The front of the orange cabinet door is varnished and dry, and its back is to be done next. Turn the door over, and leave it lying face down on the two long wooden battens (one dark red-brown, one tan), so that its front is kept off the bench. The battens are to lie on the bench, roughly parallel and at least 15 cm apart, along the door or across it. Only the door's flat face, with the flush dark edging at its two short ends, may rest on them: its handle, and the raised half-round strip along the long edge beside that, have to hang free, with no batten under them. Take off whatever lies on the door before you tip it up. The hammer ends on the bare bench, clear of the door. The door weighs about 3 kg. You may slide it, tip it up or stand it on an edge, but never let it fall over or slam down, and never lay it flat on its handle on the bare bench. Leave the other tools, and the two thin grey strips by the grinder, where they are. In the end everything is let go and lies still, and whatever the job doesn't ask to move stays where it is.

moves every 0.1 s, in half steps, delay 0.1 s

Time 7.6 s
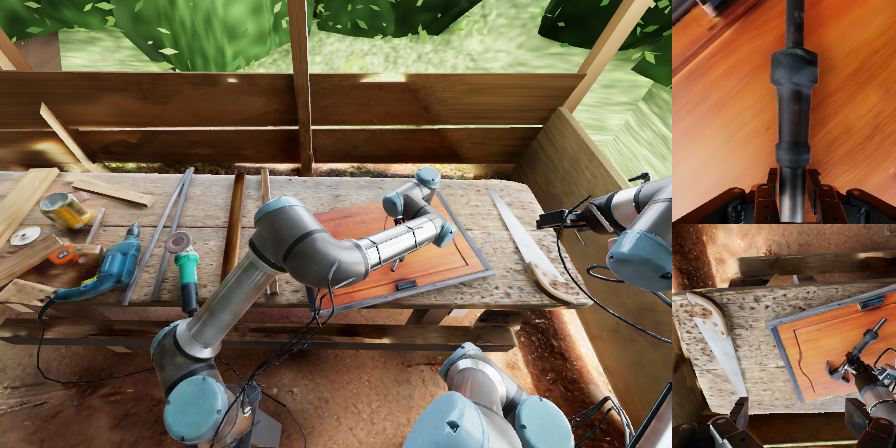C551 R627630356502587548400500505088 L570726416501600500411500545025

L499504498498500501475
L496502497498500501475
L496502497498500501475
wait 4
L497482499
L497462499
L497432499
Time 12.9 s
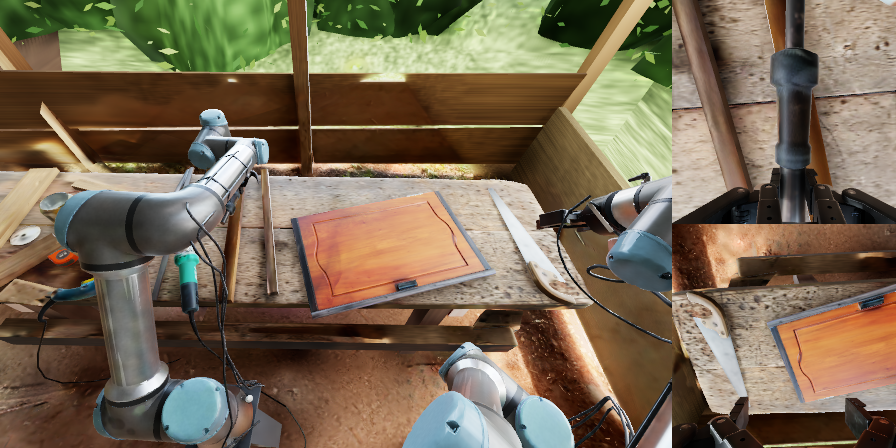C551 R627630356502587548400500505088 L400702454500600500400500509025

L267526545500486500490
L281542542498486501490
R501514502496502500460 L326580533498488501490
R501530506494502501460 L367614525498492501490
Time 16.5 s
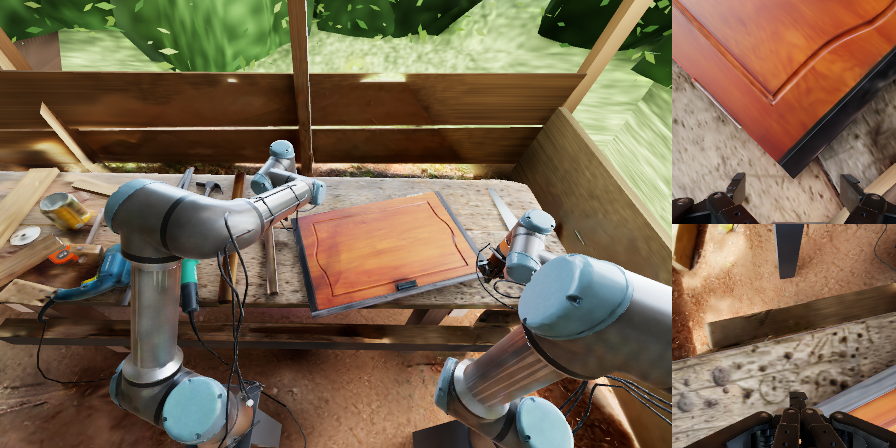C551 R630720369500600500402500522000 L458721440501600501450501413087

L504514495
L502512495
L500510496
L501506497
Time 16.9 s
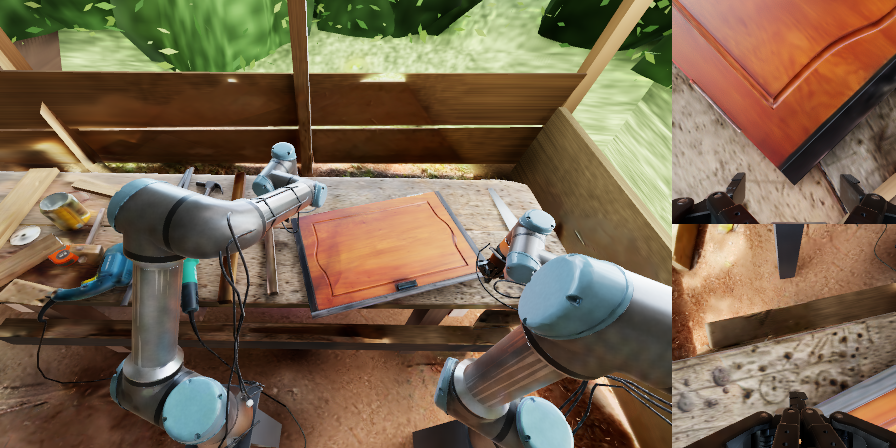C551 R630720369500600500402500522000 L458723440500600500450501413087

hold
hold
hold
hold
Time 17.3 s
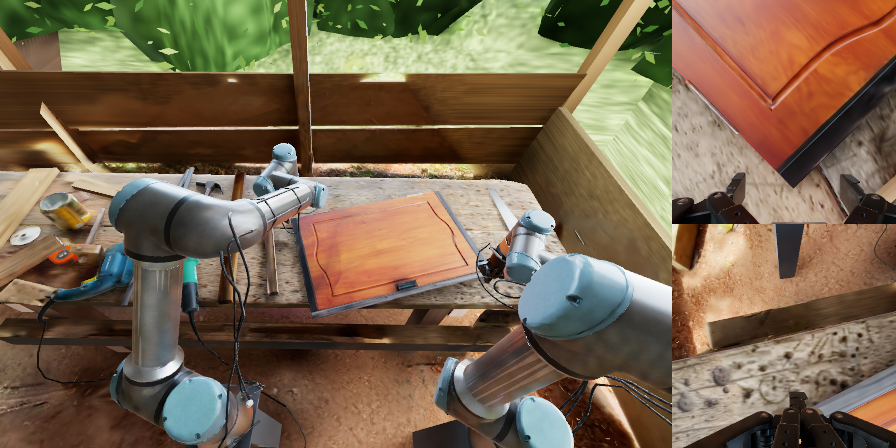C551 R630720369500600500402500522000 L458724440500600500450500413087

hold
R499518503 L498514496
R498536505 L497530495
R498554505 L499552494
R498568505 L501568493
R498566505 L502566495
R498558505 L504560494
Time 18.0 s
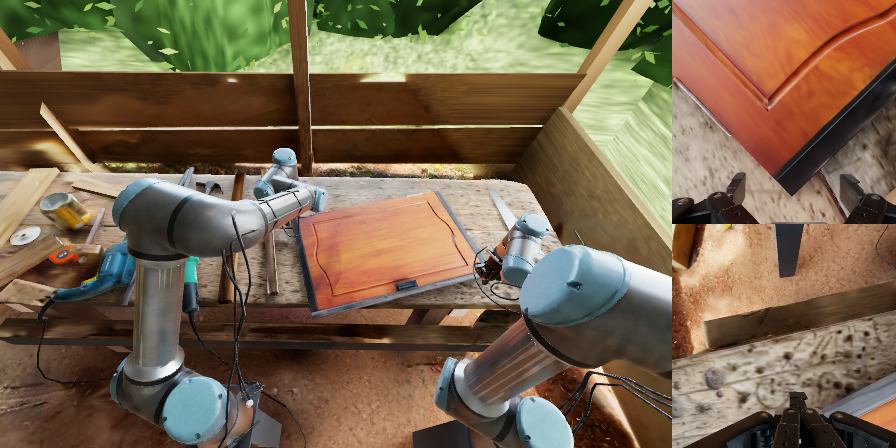C551 R630727369500600500402500522000 L458730439500600500450500413087

R505540509 L503542485
R514526513 L505528475500496500500
R523514524 L509516455500490500500
R535506534 L513508442500486500500
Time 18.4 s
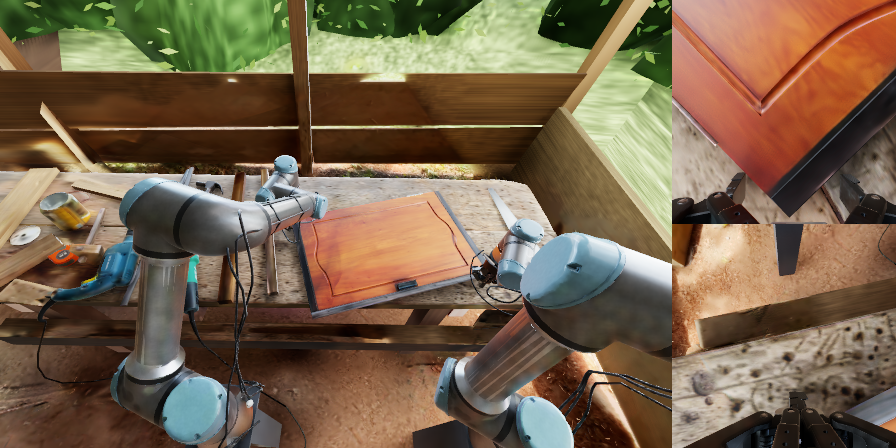C551 R630732370500600500402500522000 L458734437500600500451500413087

R551502552 L522500415500478500500
R564500568 L532498387500474500500
R579500585 L541498360500466500500
R591498599 L548498339500460500500
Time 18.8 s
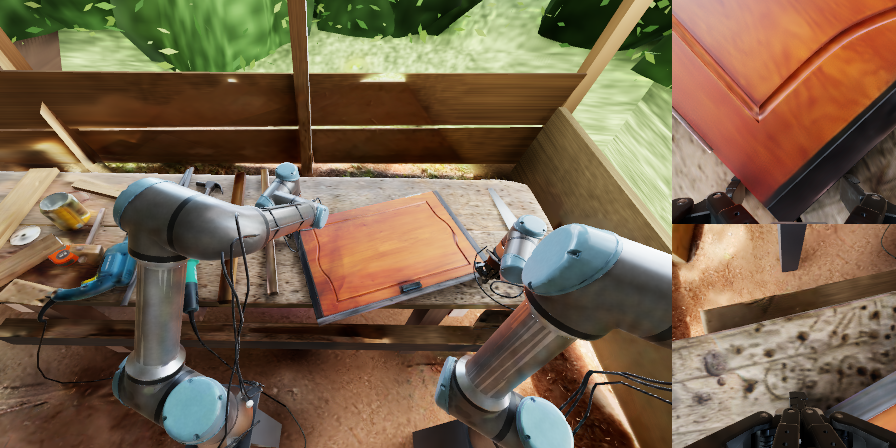C551 R637732377500600500402500522000 L461735426499600500460500409087

R597498610 L557498325500456500500
R599498618 L562498318500454500500
R596498626 L571498318501452497500
R591500631 L579498320501452497500
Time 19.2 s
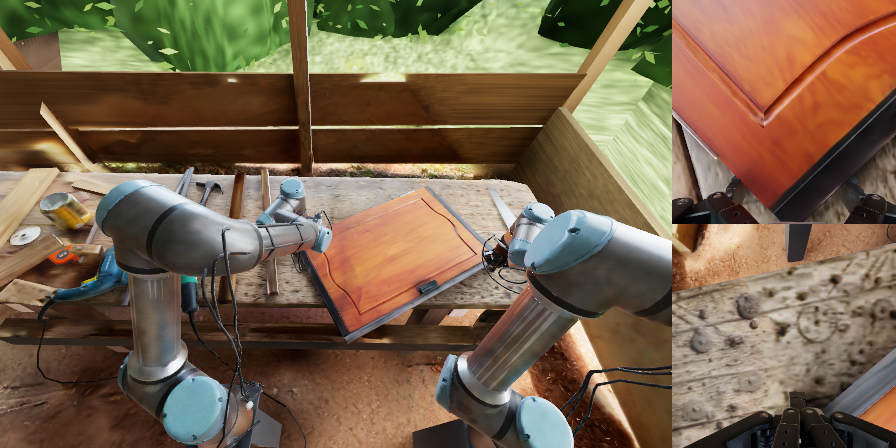C551 R647732388500600500402500522000 L467735408499600500475499403087

R585500636 L588498325501452497500
R580500639 L596498327502452499500
R571500643 L606498334502452499500
R564498647 L613498339502450499500
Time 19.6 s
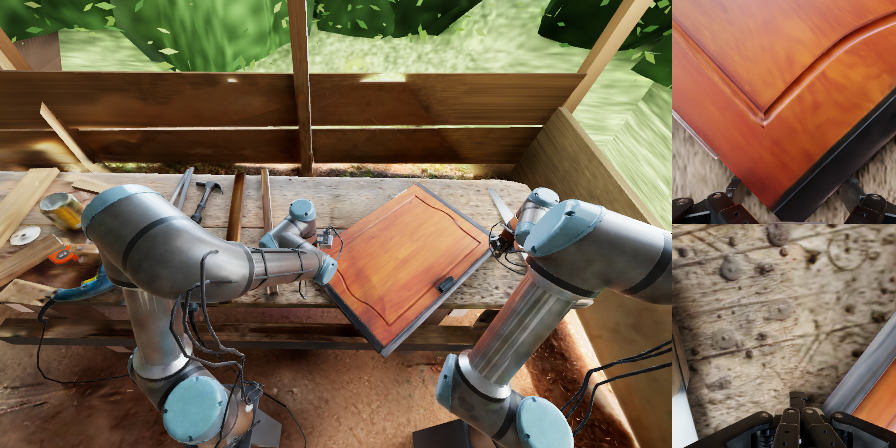C551 R659732406500600500402500522000 L478735384499600500497500400087

R552498651 L621498346500450500500
R545500654 L628498351499450498500
R535500657 L637496360499450498500
R527500659 L645496365501452497500
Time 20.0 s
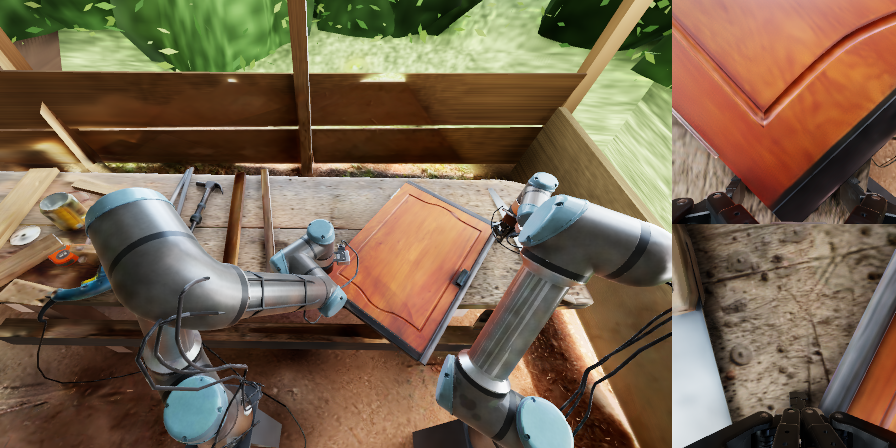C551 R665732422500600500402500522000 L491735368499600500516500401087

R518500659 L653496373501452497500
R509500659 L656496380502452499500
R501500648 L650498394502456499500
R500500500 L500500500500500500500
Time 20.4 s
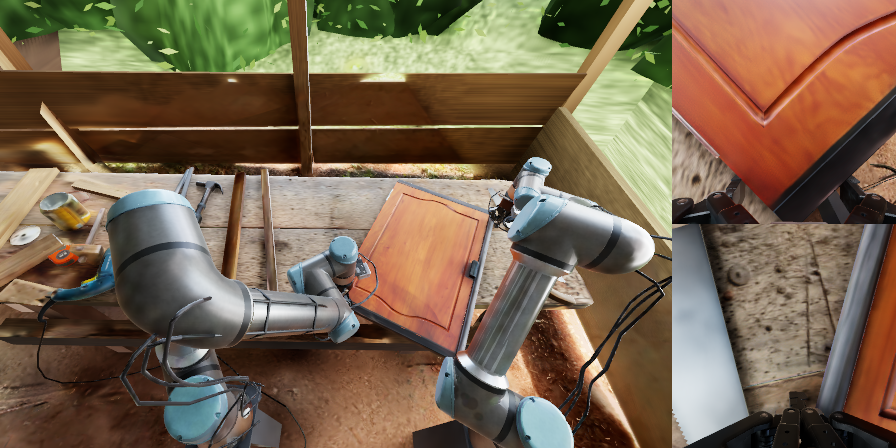C551 R668732443500600500402500522000 L505735356499600500531500405087

R500500500 L500500500
R501500475 L488498508
R503496485 L487498509
R502496495 L490498507
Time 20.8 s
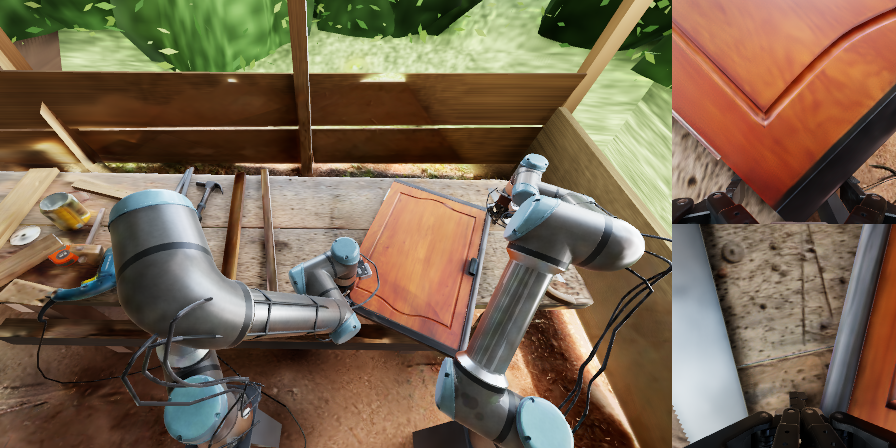C551 R668733443500600500402500522000 L505735355499600500532500405087

R502496499 L493498504
R502496499 L496498502
R502496499
R502496499
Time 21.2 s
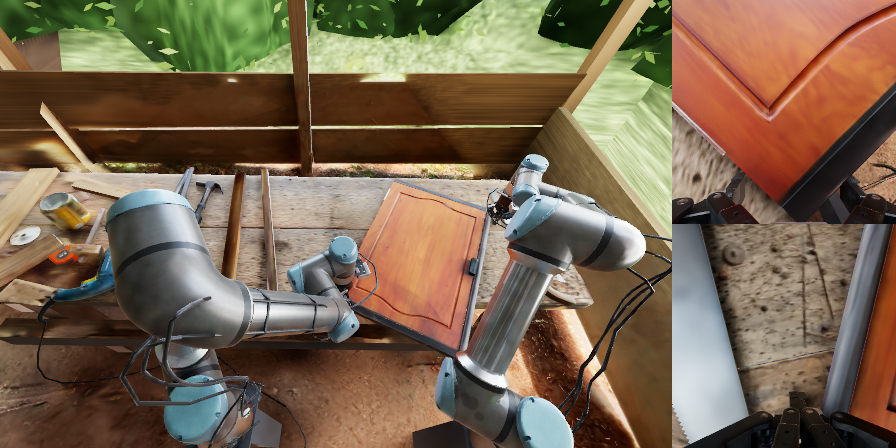C551 R668733443500600500402500522000 L504735356499600500531500405087

R502496499
R502496499
hold
hold
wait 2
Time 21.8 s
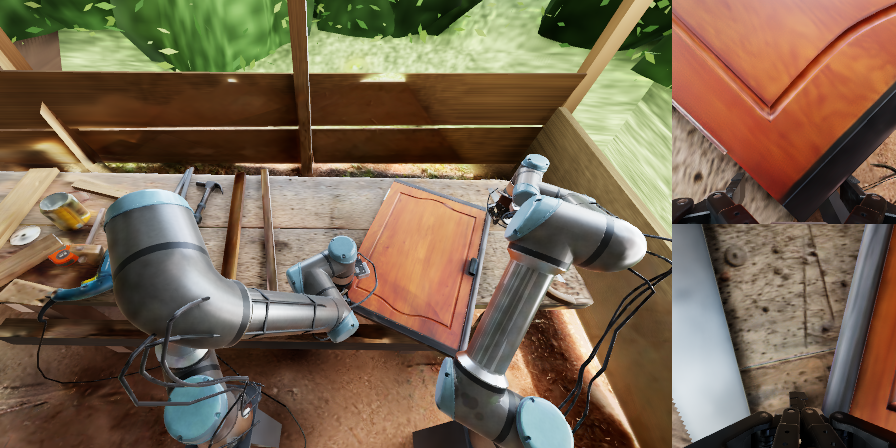C551 R668732443500600500402500522000 L504735356499600500531500405087

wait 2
R494496501 L506500495500498500500
R487492502 L512502487500494500500
R488492511 L521502480500492500500
R489494519 L527502477500490500500
R493496530 L537502472500488500500
R496498540 L544502468500486500500
